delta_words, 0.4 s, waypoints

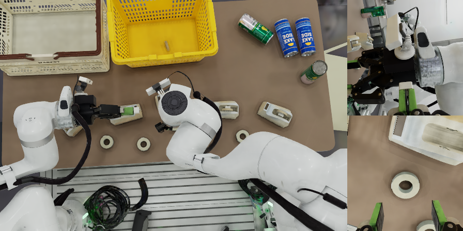R -3 1347 204, 0 100 1, 85 0 53, 64. L -145 1202 216, 100 0 6, 0 -100 0, 3. Camera 1420, -1 99 17, 100 1 0

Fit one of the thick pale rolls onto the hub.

R left 3 down 13 away 1 ccw 1 close 1 L right 0 tipaway 0 close 3
